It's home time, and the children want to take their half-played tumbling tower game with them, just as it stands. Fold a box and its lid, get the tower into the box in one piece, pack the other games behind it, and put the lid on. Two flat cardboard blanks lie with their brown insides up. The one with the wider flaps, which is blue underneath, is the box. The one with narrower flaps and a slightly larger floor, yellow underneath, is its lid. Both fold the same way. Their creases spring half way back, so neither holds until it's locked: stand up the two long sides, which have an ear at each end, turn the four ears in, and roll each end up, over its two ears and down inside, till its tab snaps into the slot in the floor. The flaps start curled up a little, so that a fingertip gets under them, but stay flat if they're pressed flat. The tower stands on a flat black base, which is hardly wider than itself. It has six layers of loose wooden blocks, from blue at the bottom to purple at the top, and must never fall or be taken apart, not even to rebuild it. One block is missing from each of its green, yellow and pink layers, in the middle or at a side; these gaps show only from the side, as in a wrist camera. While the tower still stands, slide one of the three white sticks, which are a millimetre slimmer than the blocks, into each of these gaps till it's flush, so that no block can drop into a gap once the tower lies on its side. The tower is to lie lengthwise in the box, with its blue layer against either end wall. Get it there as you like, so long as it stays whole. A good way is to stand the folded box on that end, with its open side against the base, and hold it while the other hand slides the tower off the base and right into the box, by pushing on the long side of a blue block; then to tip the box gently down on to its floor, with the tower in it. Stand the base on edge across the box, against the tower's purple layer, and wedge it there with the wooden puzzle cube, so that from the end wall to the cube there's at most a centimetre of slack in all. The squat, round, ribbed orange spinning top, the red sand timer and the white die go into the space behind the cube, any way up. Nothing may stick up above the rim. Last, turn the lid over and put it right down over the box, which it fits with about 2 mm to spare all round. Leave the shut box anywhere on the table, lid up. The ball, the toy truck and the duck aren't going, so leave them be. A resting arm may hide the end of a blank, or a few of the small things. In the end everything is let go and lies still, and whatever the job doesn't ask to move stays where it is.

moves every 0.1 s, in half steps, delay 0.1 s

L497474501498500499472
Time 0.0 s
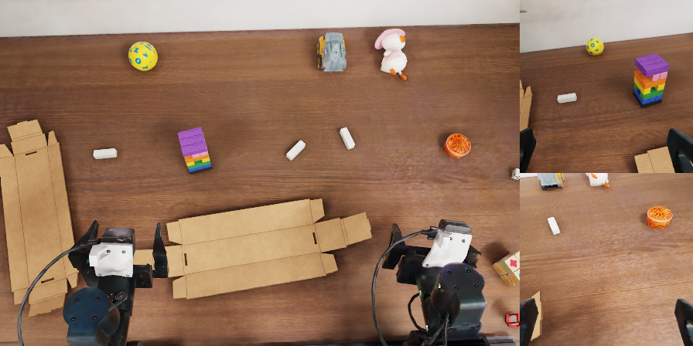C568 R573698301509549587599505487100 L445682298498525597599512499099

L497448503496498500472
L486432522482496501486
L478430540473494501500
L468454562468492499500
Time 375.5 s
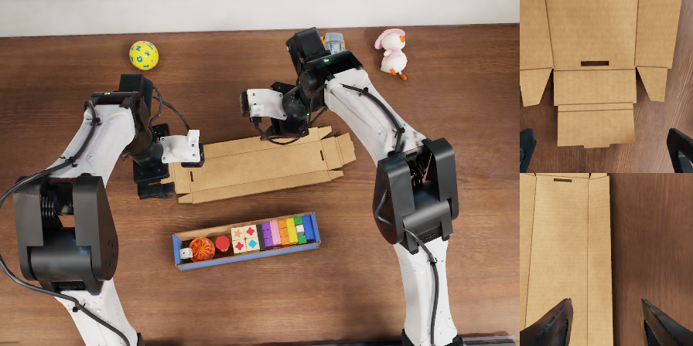C568 R499709354444583500485490598050 L454710334519598498515495401099

R496524500 L553482532483492449500
R497510503 L553486532482490446500
R497502503 L552478536485488445500
R497502503 L547474536488488449500
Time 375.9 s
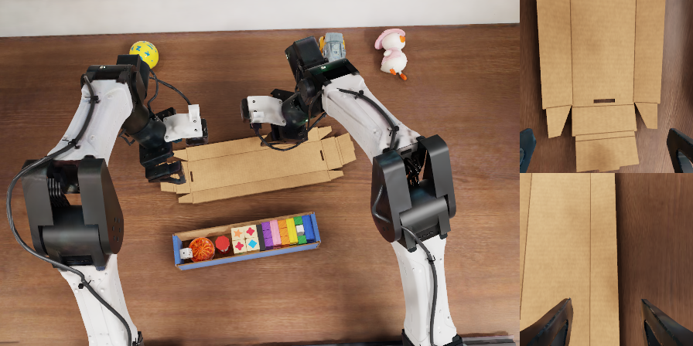C568 R499712354444583500485490598050 L462708338542590488517479404099

R497502503 L534478526491490461500
R497502503 L528482526494490464500
L524484524495492467500
L517488521495492472500
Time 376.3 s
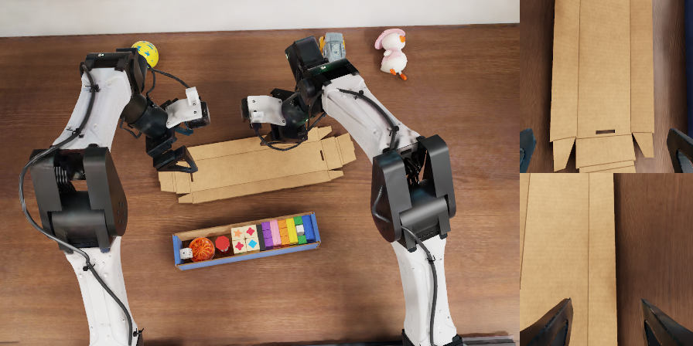C568 R499712355444583500485489598050 L467705342557581485517471406099

L510500513497494481500
L503506508500496489500
L499512506501498492500
L498518505501498494500
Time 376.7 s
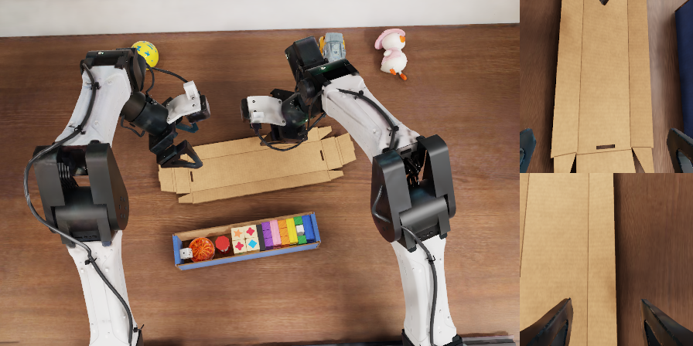C568 R498712355444583500485489598050 L469705343564576485516468407099

L496524505
L495524502
L494520499
L495516498
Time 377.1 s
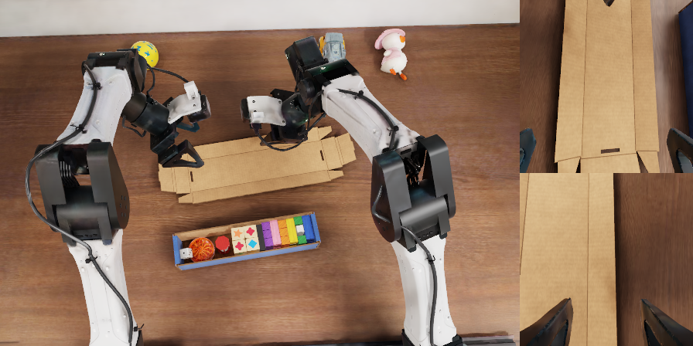C568 R498712355444583500485489598050 L469706344564575486516468407099

L494514495
L494514495
L495514496
L497508497
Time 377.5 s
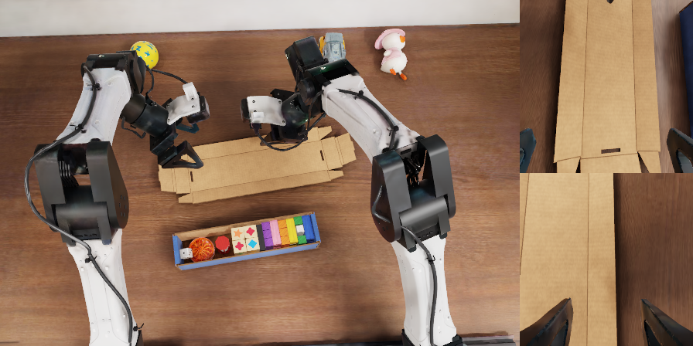C568 R498712355444583500485489598050 L469708344565574486517467407099

hold
hold
hold
hold
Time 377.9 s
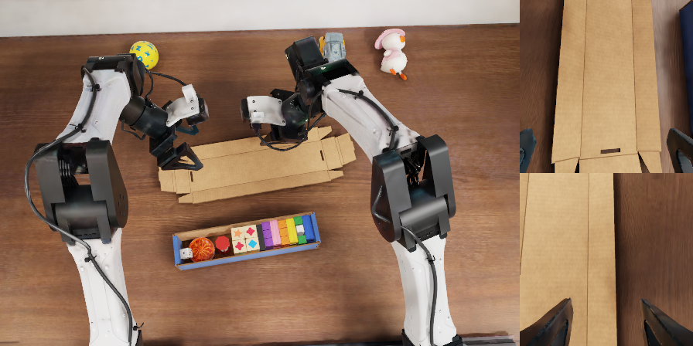C568 R498712355444583500485489598050 L469708343566574485516467407099

R499516502
R499530502
R500546500
R501550498
R501546498 L515500505494498495500
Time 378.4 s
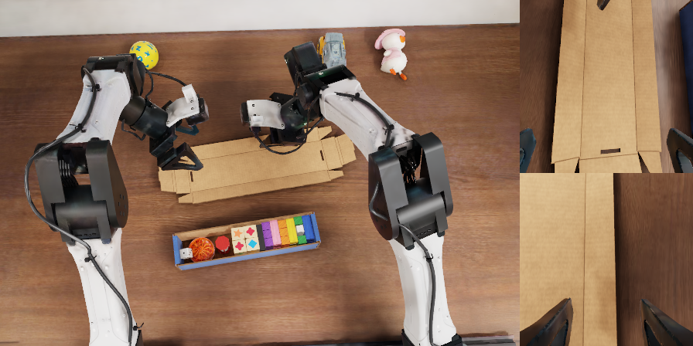C568 R498718355444583501485489598050 L469708343566574485516467407099

R501540498 L534504508488496488500
R505536494497498497500 L544510513485496485500
R511536490494500493500 L548510515481494483500
R517542486492500488500 L553512515483494484500
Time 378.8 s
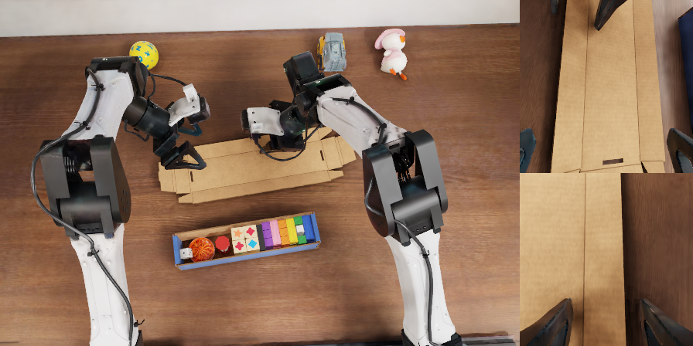C568 R498724355444583500485489598050 L471711345570570483516461409099

R522554481489502484500 L551514514485494485500
R522554481489502484500 L538506508487496490500
R526564481488502482500 L528506506492496494500
R529572478487502481500 L521506507495498496500
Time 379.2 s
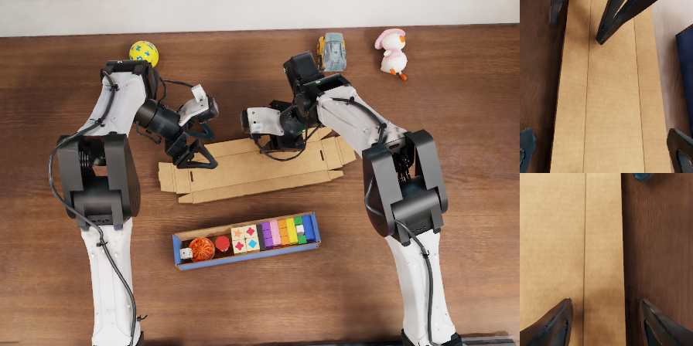C568 R498724355444583500485489598050 L476715346575563480515454413099

R531576474485502480500 L519510506
R531578474485502480500 L517510505
R532582473486502478500 L517504505
R535588472485502476500 L515502505
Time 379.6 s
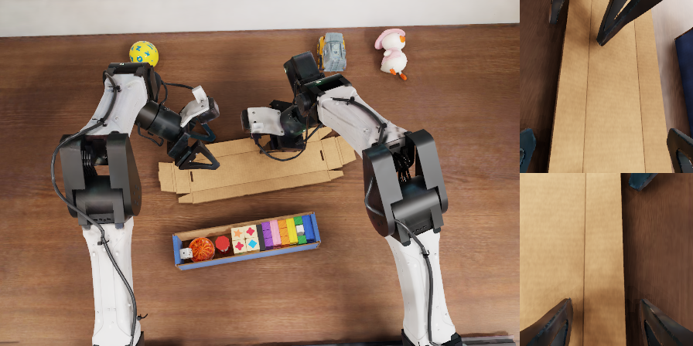C568 R498724355443582500485489598050 L477716345576561479515452414099

R537592471484504473500 L515502505
R539598467482504472500 L515500505
R541602466482504472500 L515500505
R542602469482504472500 L511502505
R543602467483504470500 L505502502
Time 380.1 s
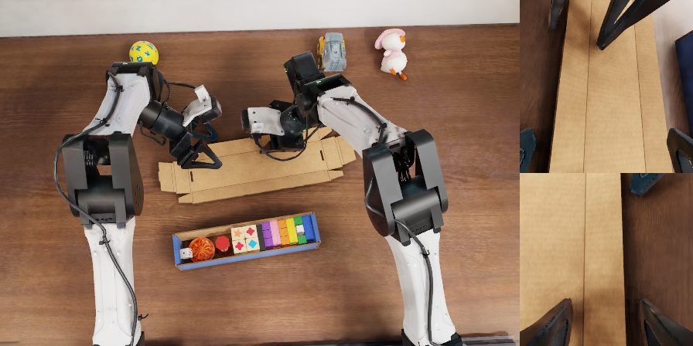C568 R498724355443582500485489598050 L478716346576561479515452414099

R541602466483504470500
R542602469483504470500
R544602469483504470500
R542602469483504470500
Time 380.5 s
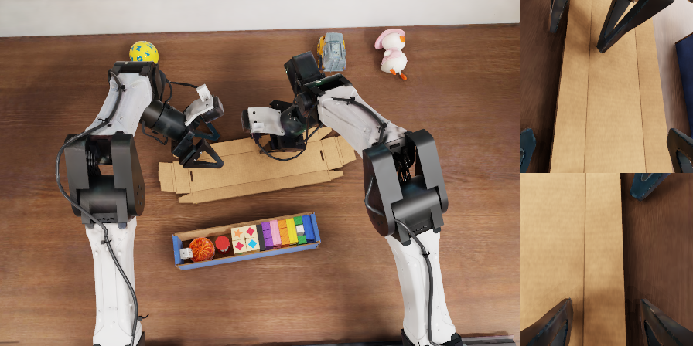C568 R498724355443582500485490598050 L479716346576561479515451414099

R542602469483504470500
R542602469483504470500
R546604470483504469500 L501502494
R546608470483504469500 L500502489
R547606473483504469500 L501502483
R549606474483506469500 L501502474
R548606475486506468500 L499502467
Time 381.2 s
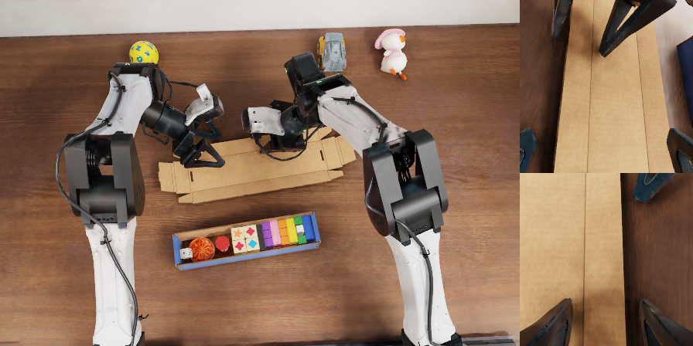C568 R498724355443582500485490598050 L479716347578560481515453413099

R547606477486506468500 L498502464495502506500
R550608476487506466500 L498500466495502506500
R549608478487506466500 L496496470494502508500
R551608479487506466500 L496494474494502508500
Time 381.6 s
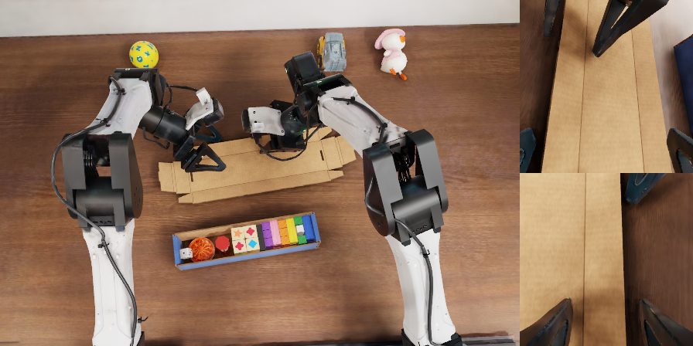C568 R498724355442582500485490598050 L480716345579559481515453413099

R550608481487506466500 L495492476496502509500
R550608481487506466500 L495490476496502509500
R550608481487506466500 L495488476496502509500
R550608481487506466500 L496486479499502508500
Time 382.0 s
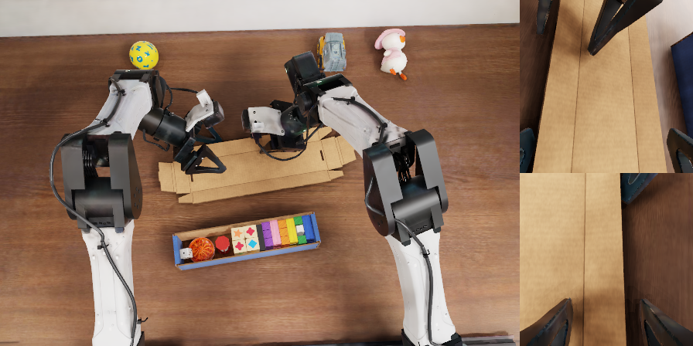C568 R498724355442582500485490598050 L480716343579559481515452414099

R550608481487506466500 L496484479499502508500
R550606481487506466500 L496482479499502508500
R550608481487506466500 L496480479499502506500
R550606481487506466500 L496480479501504507500
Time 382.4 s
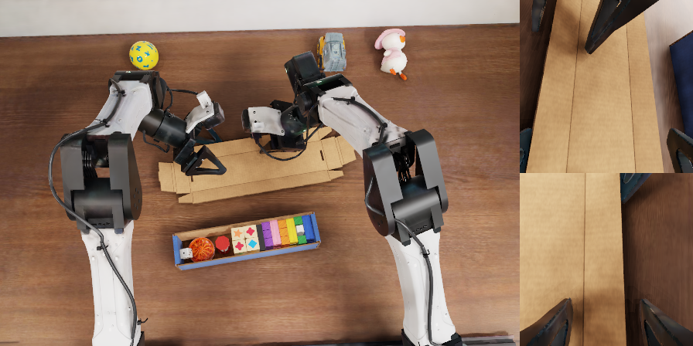C568 R498724355442582500485490598050 L480716343578559480515451414099

R550608481487506466500 L497478477501504507500
R550606481487506466500 L499476473499504506500
R550606481487506466500 L499474469499504508500
R550608481489506465500 L500476465503502508500
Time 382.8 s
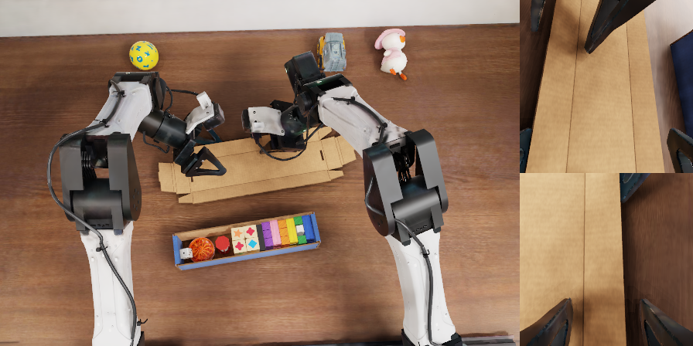C568 R498724355442582500485490598050 L480716342578559481515452413099

R551606483489506465500 L501478463509502509500
R552608482489506465500 L503478464508502508500
R551608483489506465500 L502476466499502506500
R551608483489506465500 L502478470496502505500
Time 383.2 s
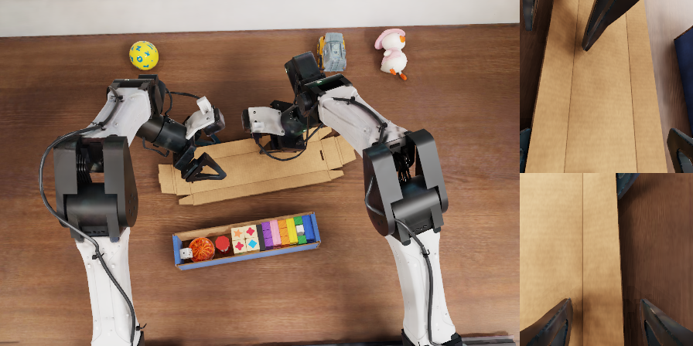C568 R498724355442582499485491598050 L480716341577562485516458411099

R551608483489506465500 L503480473496502505500
R551608483489506465500 L502480475496502505500
R551606483489506465500 L503480473496504505500
R551606483489504465500 L503482479496502505500
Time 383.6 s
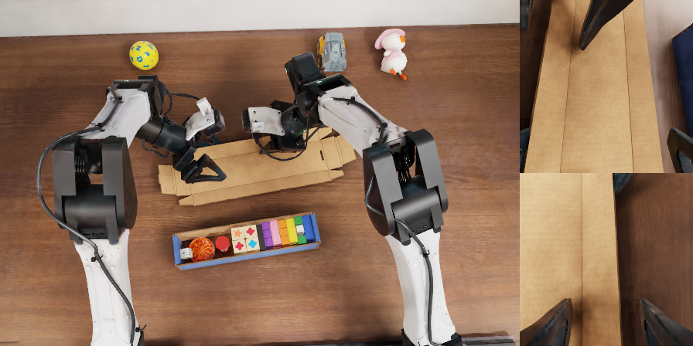C568 R498724355442582499486491599050 L480715339576563485516458411099

R551608483489504465500 L502486486
R551606483489504465500 L501492494
R551606483489504465500 L500494500
R551606483489504465500 L501496503
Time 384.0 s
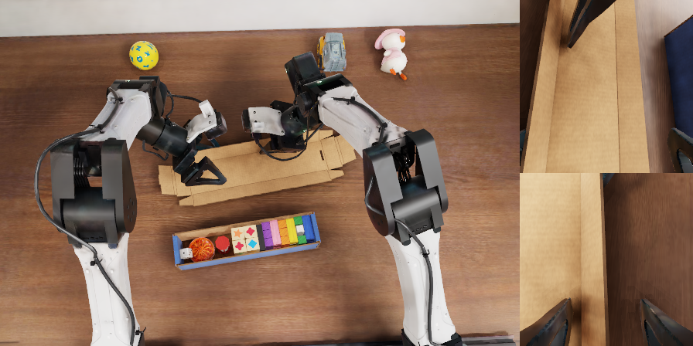C568 R498724355442582499486491599050 L480714337575564483516457411100

R551606483489504465500 L501496503
R551606483489504465500 L501496503
R551606483489504465500 L501496503
R551606483489504465500 L501496503
R551606483489504465500 L501496503
R551606483489504465500 L501496503
R551606483489504465500 L501496503
R551606483489504465500 L501496503
R551606483489504465500 L501496503
R551606483489504465500 L501496503
R551606483489504465500 L499496502
R551606483489504465500 L501496503
R551606483489504465500 L501496503
R551606483489504465500 L501496503
R551606483489504465500 L501496503
R549606474487502466492 L501496498
R546604466483502464492 L502496496
R546602466485500465484 L502498495
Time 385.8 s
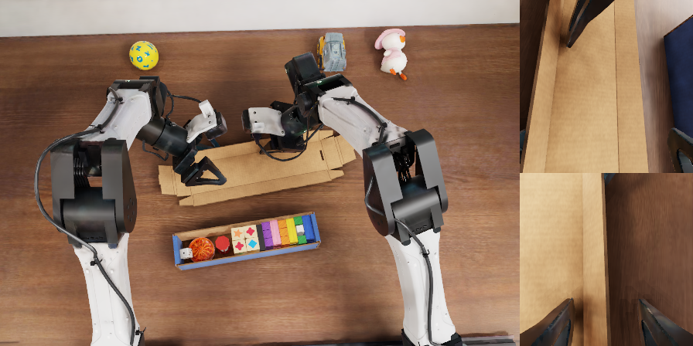C568 R498724354442582498485492599045 L480714337575564482517456412100

R546600466485500465484 L502498495501498498500
R546600466485500465484 L502500495
R543598471487498466484 L502500495
R542596470489498466485 L502500496
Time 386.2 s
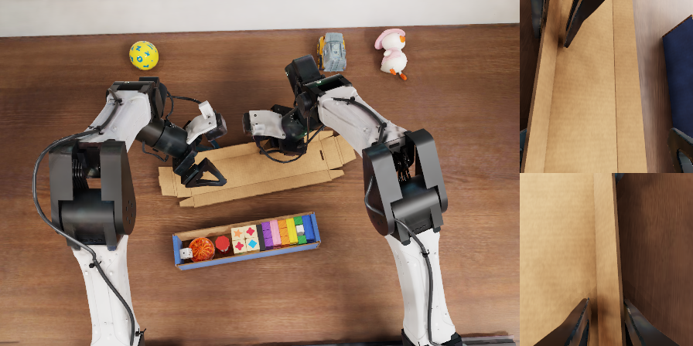C568 R499724351442582494485497599021 L480713336575564483517457411100

R541594468487498466488
R539594467486498468491 L498506499
R539594471489498466494 L496510498
R539594476490498467500 L496510500
